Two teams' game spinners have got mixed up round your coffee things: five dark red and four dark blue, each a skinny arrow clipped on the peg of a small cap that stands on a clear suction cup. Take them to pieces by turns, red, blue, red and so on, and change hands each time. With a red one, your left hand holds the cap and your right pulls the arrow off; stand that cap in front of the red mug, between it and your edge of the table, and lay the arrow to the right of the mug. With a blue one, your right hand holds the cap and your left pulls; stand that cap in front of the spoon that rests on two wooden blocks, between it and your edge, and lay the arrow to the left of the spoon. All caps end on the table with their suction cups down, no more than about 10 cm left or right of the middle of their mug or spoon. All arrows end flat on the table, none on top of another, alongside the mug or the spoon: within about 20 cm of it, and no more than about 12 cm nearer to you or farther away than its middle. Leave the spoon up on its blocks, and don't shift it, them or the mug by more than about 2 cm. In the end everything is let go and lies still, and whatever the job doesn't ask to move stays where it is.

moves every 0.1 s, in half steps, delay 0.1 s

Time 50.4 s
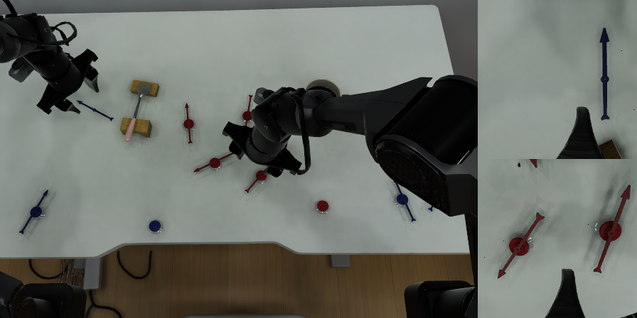C569 R508692323489599503585511448051 L422698359507600504561493579051

R524500504490518491500 L527494491510516503500
R520510501490512491500 L522494494510514501500
R519516499492508492500 L520492495508514500500
R517518498492506492500 L522492495508514500500
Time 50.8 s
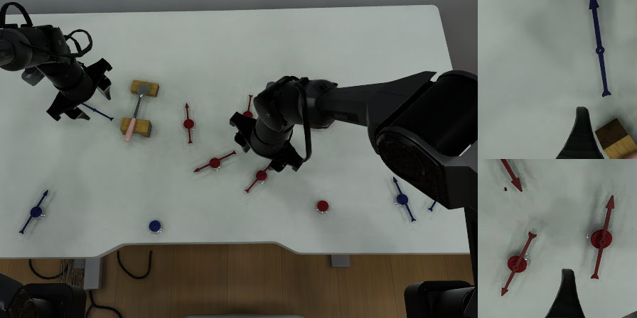C569 R511692325492600500579506439051 L427698356506600507568491572051

R517516498491506494500 L522494495508512502500
R517512498493504494500 L519494497508510502500
R515512498493504494500 L519494499506510500500
R515512498493506494500 L517494498506510500500
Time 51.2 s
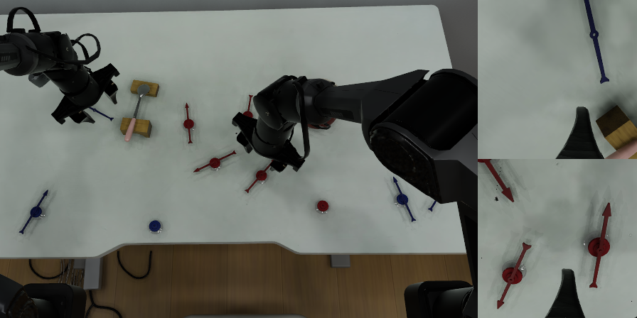C569 R512694326494600499578504437051 L430698354506599508573490568051

R515512498493506494500 L517494498506510500500
R513508497493504494500 L512494501506506500500
R511504497495502495500 L509494504506504500500
R512502495495500497500 L504494507
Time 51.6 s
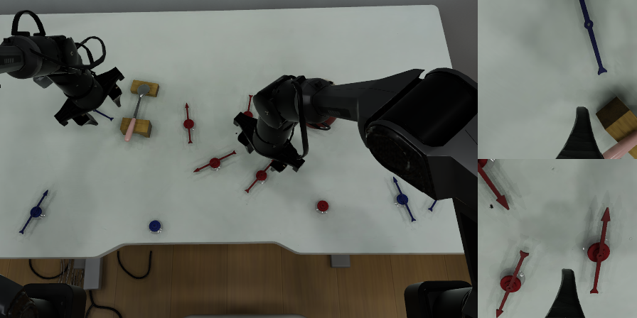C569 R512696326495600497576502435051 L432698353506599509576489565051

R512502495 L504494507
R510502494 L502494507
R510502494 L503494505
R507500496 L503496505
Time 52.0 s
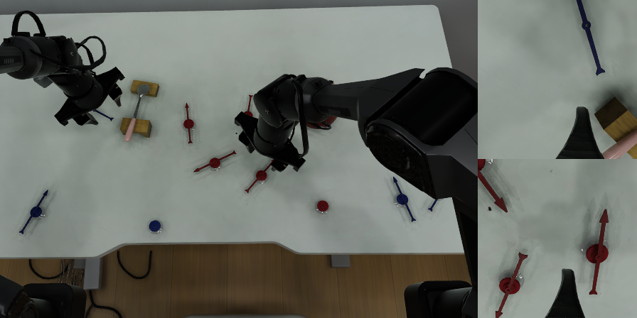C569 R513696326496600497576501435051 L432697353506599510576489564051

R505500497 L503498503
hold
hold
hold
